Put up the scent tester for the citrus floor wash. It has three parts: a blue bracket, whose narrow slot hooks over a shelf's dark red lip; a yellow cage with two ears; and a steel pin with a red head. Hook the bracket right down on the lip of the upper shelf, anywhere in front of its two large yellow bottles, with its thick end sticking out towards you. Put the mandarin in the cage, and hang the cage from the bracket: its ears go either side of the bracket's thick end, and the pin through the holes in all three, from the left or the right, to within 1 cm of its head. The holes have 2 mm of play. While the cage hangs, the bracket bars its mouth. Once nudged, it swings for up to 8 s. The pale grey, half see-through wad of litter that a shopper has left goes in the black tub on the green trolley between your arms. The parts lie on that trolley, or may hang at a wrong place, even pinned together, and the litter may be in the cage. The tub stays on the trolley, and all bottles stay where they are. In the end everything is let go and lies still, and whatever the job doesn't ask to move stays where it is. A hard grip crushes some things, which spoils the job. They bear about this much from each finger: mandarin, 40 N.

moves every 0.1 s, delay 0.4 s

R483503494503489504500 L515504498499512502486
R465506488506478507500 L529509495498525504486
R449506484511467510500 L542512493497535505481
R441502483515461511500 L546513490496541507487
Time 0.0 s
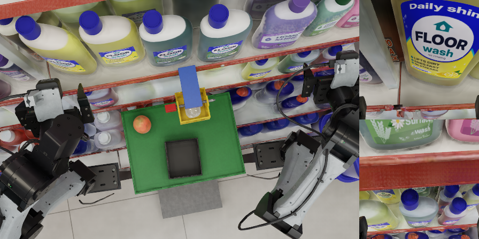C583 R586769318489556582599499514098 L434741296487555582599502515098

R439498484518458512500 L547512487496543508481
R439495484521458511500 L550513487496545509486
R442495483521460512500 L551514486496546509480
R442496480519462513500 L552513486496547508486
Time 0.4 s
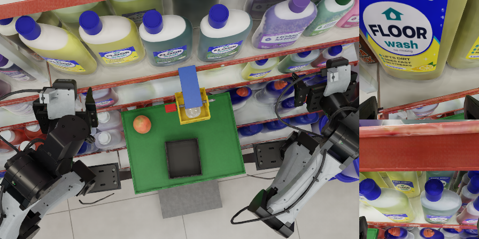C583 R578773314470554579595508530098 L443745296502557582600504494075

R448496479515466514500 L551513485497547507485
R451499476507469516500 L553513486497547506491
R457502477500473517500 L553513485497547506500
R461505477495475516500 L552511485497547505500
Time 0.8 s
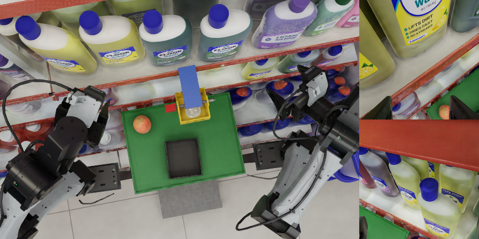C583 R561775309436538566574509567098 L456749293531562572588509454049

R464508478492477514500 L547508486499543503500
R467510480491478512500 L541502486500540501500
R468511482491479510500 L530496486501532499500
R470512484492480508500 L523490487503526497500
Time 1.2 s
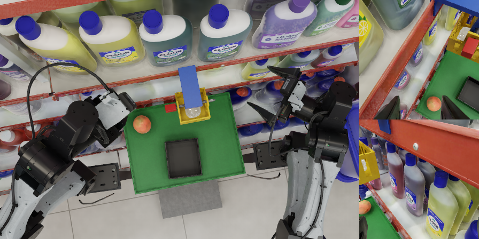C583 R546775304413519545545495589098 L470754290552569550560511421037

R474512487492483506500 L515488490503517496500
R477514492491485504500 L509488493503511496500
R483512496492490502500 L505488495503507497500
R487511497492493501500 L504488496503505497500
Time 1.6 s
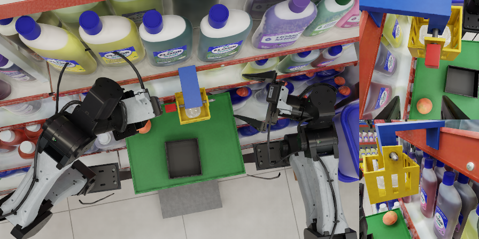C583 R534775298402507519518493598098 L482760289561575525529508405037

R493508498494496500500 L504489497503504497500
R496506500495498499500 L503490497502503497500
R498505501496500499500 L503492497502503497500
R498504500 L502495498
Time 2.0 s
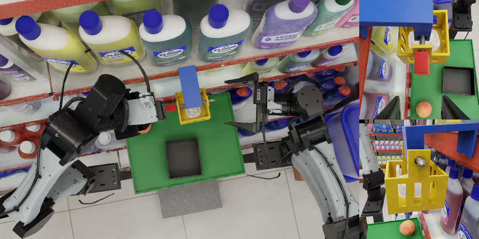C583 R527777294400501501501494600098 L484760288563575520521508403037

R498504500 L501497499
R499504501 L500498499
R499504501 L500498500
R499504501
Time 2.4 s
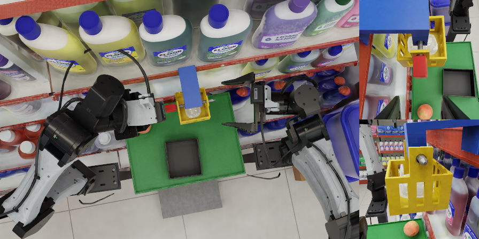C583 R526778294400501499499497600098 L484758287565573520519509402037

R500503501
hold
hold
hold
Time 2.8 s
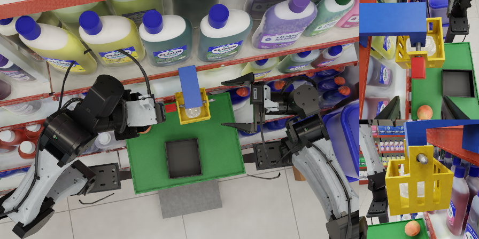C583 R526778294400501499499498600098 L485758287566573519518510402037

hold
R496500500500496500500 L506505503498499500500
R492500500500493500500 L513510505495499499500
R489500499500490500495 L516516505493499500500
R489497495501488501495 L518524505490499502500
R488494493502488501500 L516529504490499503500
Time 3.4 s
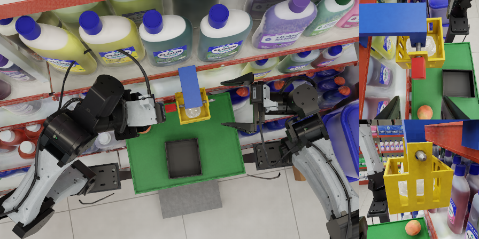C583 R525779294400502499499499600098 L485757287566572520518510402037

R487492492502488501500 L515529503491499503500
R484489492503490502500 L512526501493499503500
R482485492504492503500 L511525500493499503500
R480485493504495503500 L508523501494499503500
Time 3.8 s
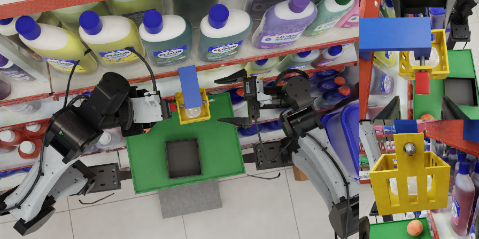C583 R522781296400503492493502600094 L489758289568570519518509402037

R479485496504498503500 L506523501494498504500
R481484499504501503500 L505521501495498504500
R484484502504502503500 L504520501495498504500
R488484503504503503500 L502518502495498504500
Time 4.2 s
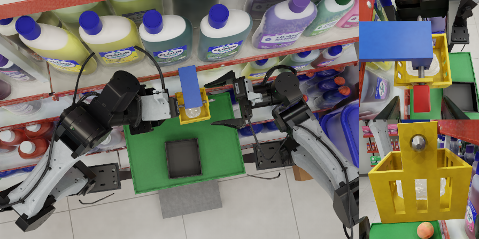C583 R517783293402503481482504598094 L493761290569570517517507402037

R491483503505502503500 L501518502495498505500
R494483503505502503500 L501517502495498505500
R496484503505501503500 L501517502496498504500
R497485502504500503460 L500515501496498504462
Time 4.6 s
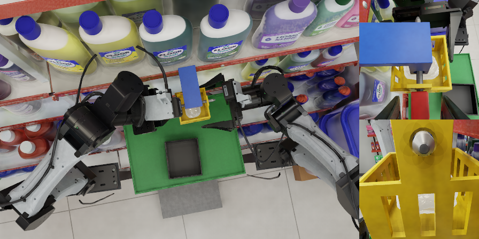C583 R511784292402504479480505598094 L495763290570570516517506402037

R498485501504500503460 L500513501497498504462
R498485500505500503460 L500508501498499503485
R498484500505500504460 L499508501498499503485
R499486500504500503460 L499508501498499502485
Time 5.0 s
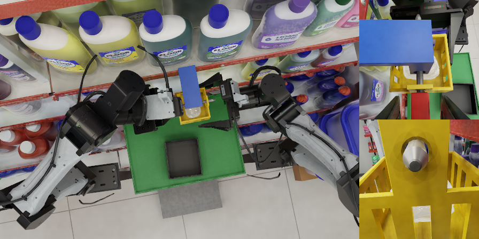C583 R510783292402504481481505598084 L495764290569571515517505402026

R499487500504500503490 L500507501
R499487500504500503490 L500507501
R499487501504500503490 L499507501
R499488501504500503490 L500507500
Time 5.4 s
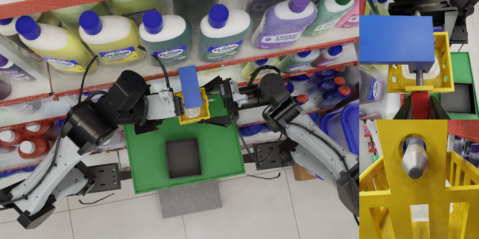C583 R509783292402504481481505598074 L495765290568571515518504402016

R500488501504500503490 L499507500
R500489500504500503490 L499507500
R500489500504500503490 L500508500498500503490
R500491500503500503490 L500509501498500503490
R500491500503500502490 L500509501498500503490
R500492500502500502490 L500509501498500503490
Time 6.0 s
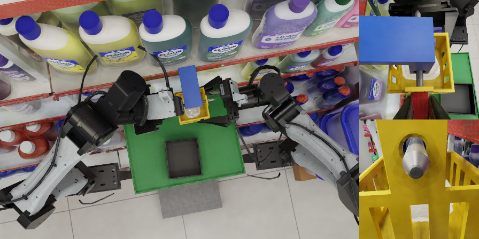C583 R509782293402504481481505598074 L495765290569571516518504402016

R500493500 L500509500498500503490
R500496500 L499509500498500503490
R500497499 L500510500497500503490
R500498499 L500511500497500503490
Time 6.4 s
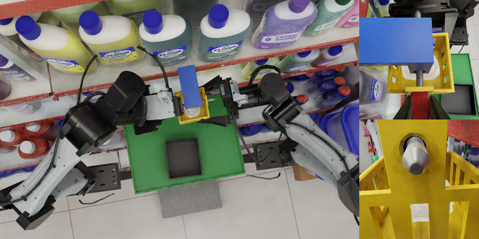C583 R509781293402504481481503598074 L495764290569570516518505402016

L500511500497500503490
L500511500497500504490
L500511500497500504490
L500511500497500504490
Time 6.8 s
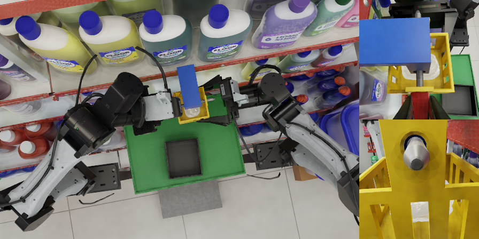C583 R509780293402503481481502598074 L495763290570569517519506402016

L500512500497500504490
L500512500497500504490
R500500499500500500514 L500512500497500504490
R500500500500500500511 L500512500497500504490
R500500500500499500509 L500512500497500504490
R500532502491500492500 L499505500
R499545504487500489500 L499505500
R500540502489500491500 L499505500
R501528500493500494500 L499505500
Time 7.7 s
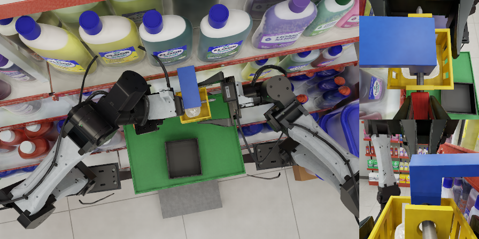C583 R509769292402495481482489598085 L495765290568572516519504402016

R501515500496500497500 L499505500
R501507500 L499505500
R501504500 L499505500
L499505500499501501514
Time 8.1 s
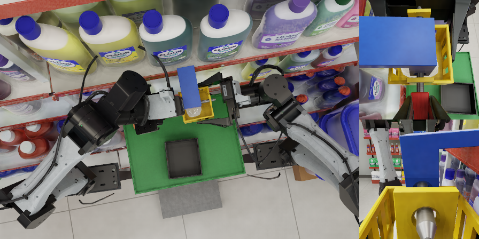C583 R509777293402500481481498598085 L495765290568572516519504402016

L499505500499501502511
L499505500499500502509
L500494500
L499489498503501496500
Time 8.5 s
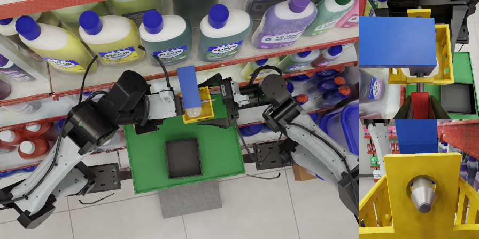C583 R509779292402502481481501598085 L495766290568572516519504402016

L499489498502501496500
L499490497502501497500
L500491498502501497500
L501493499501501497500
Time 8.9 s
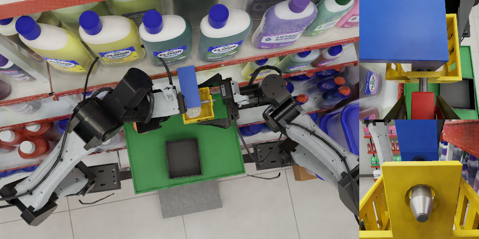C583 R509780292402502481481501598085 L495770291564576514519501402027

L501494499
L501495500
L501497500
L501497500
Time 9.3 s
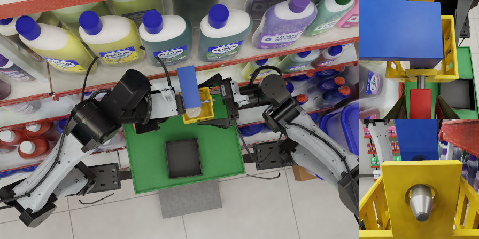C583 R509780292402502481481501598085 L495768290565575515519502402027

L501497500
L500498501
L500498501
L500498501
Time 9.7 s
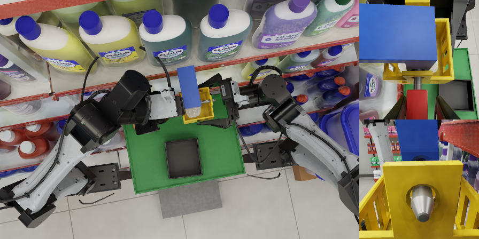C583 R509780292402502481481501598085 L495768290566574514518502402027

L500498501
hold
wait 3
R503499500
R505498501 L500500501
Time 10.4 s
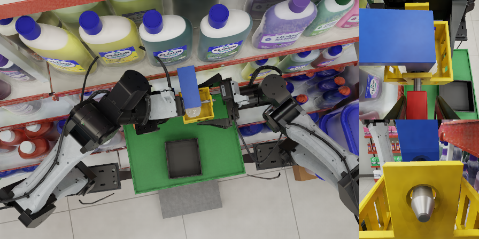C583 R509780292402502481481501598085 L495767290567573514518502402027

R507498501 L500499502
R508499501 L499500502
R506501501 L499501502
R503501500 L500502501
R501502499 L500503501
R500502500 L500503501
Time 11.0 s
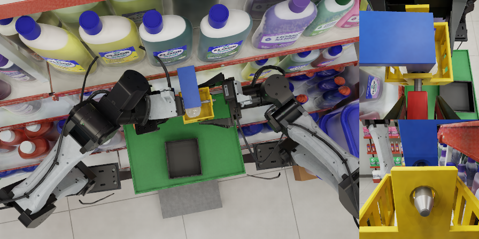C583 R511778293402501482482500598085 L495767290567573514518503402027

R500502500 L500503501
R500502501 L500503501
R500502501 L500503500
L500503500
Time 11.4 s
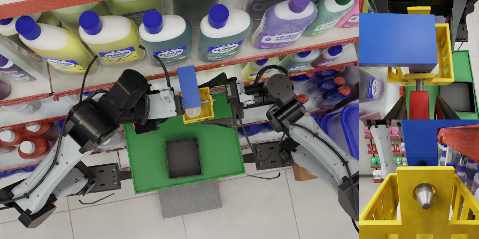C583 R512778293402501481481499598085 L495766290567572515518503402027

L500503500
L500503500
L500502500
hold
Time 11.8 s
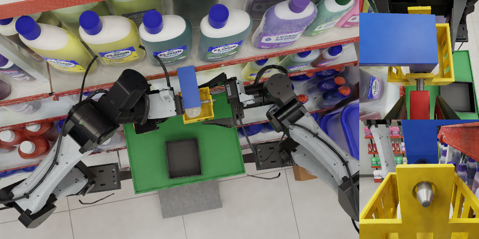C583 R512778293402501481481500598085 L495766290567572515518503402027

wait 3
R500500500500500500460 L500500500500500500473
R500500500500500500460 L500500500501500500473
R500500499500499500460 L500500501501500500484
R500500500500499500460 L500500501501500500484
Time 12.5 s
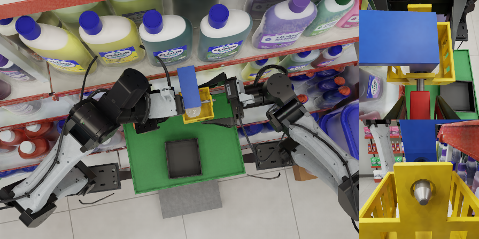C583 R512779293402501481481501598085 L495767290567573514518502402027

R500500500500499500460 L500500500501500500484
L496500500
L492500499
L485500498
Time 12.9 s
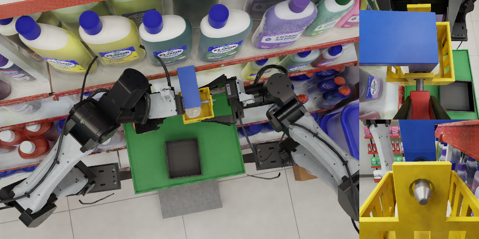C583 R512779293402501481481501598074 L495767290567573514518502402016

L479500496
L475500495
L473500495
L473501495
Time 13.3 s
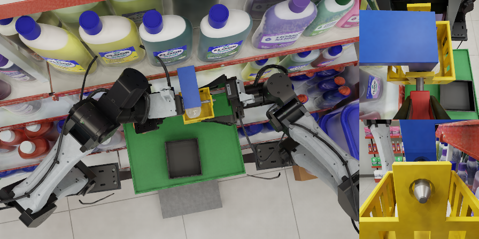C583 R512779293402501481481501598074 L495767290567573513517502401016

L474501495
L474501495
L475501495
L482501497
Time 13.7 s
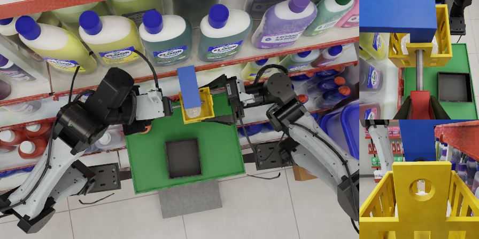C583 R512778293402501481481501598074 L487767289567573513517501402016

L485502497
L485502497
L484501496
L488501497
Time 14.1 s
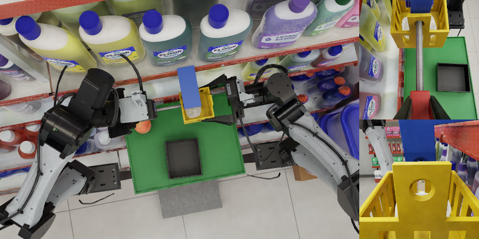C583 R512779293402501481481501598074 L480766287567573513518501402016

R500498499 L492500496
R500498499 L493501495
R500498501 L493502493
R500498501 L492501492
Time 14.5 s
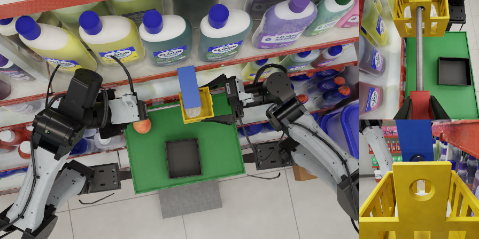C583 R512779293402502481481502598074 L475766287566574514518503402016

R500498501 L493500492
R500498501 L497500493
R500498501 L500500494
R500498501 L501500494
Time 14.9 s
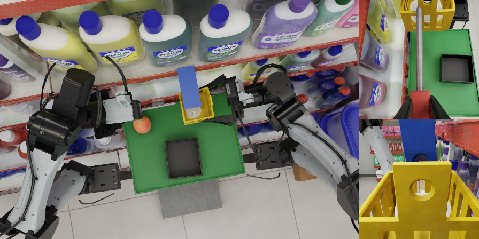C583 R512779293402502480480502598074 L472766288566574516520503402016

L501500494
L501500494
L501500494
L501501495
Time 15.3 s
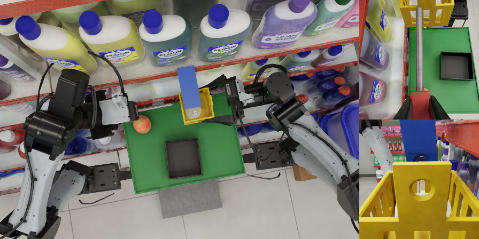C583 R512779293402502480480502598074 L470767287566574516519504402016

L501502497
L500503499
L500502500
hold
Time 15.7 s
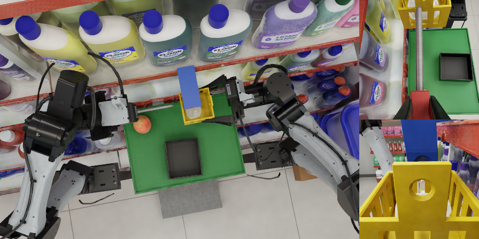C583 R512779293402501480480502598074 L470766286567573515518504402016

hold
hold
L502515496494494504490
L504528493489489506490
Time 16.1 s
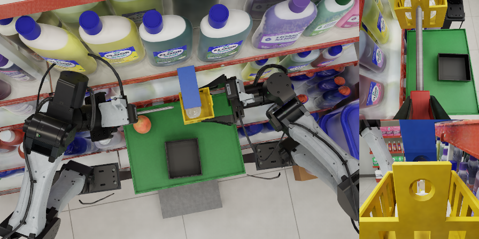C583 R512779293402501480480502598074 L470766286567572514518503402016

L504537492487483509490
L501539492486479510490
L499540494487476511490
L498540496489475511490
R499509494 L498540497491474510490
R499518487 L498540498492473510490
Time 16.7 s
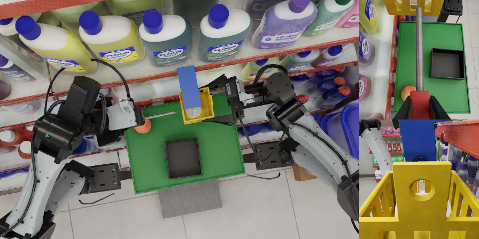C583 R512779293402501480480501598074 L472775282563577510523494403016

R499526480502501498490 L497539499495472509490
R499531477501501495490 L497538500497472508490
R499528478506503493490 L496537501499472507490
R499527479510503492490 L496536502500472506490
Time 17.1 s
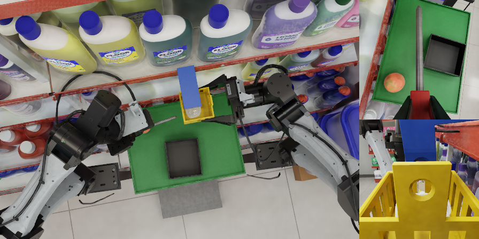C583 R512779292402501481481500598074 L474789278553584510540486410016

R498526482517503489490 L497535503502472505490
R497526485521503486490 L497534504504473504490
R496523489527502485490 L497532505507474502490
R495515494532501485490 L497531506509474501490
